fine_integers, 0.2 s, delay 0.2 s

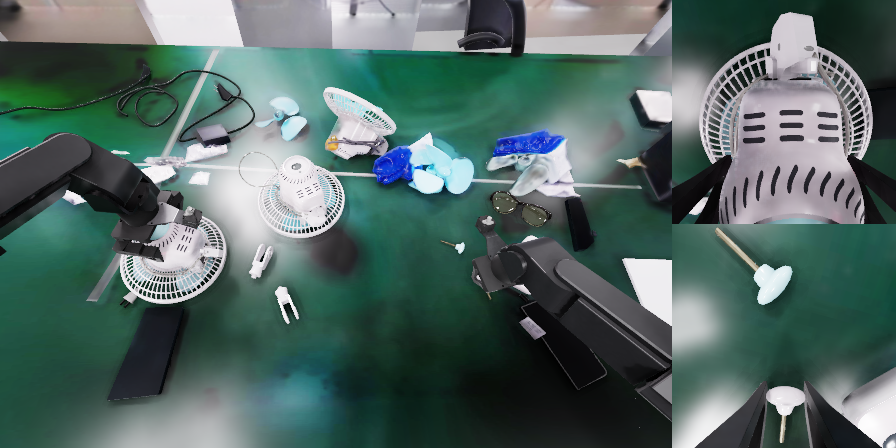R 446 -276 17, 18 5 -98, 27 -96 1, 28. L 489 373 113, -3 1 -100, -99 11 3, 87. Base. Camera 215 28 633, 51 2 -86, 1 -100 -1
44579,-27649,1725,-30789,-4193,-2943,2828,48936,37265,11254,20811,-23305,-392,8707,0,0,0

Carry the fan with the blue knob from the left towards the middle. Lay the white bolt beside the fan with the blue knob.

44836,-27339,4854,-30719,-4275,-3153,0,49552,37594,14744,20914,-23370,-168,4615,-4,1,-1
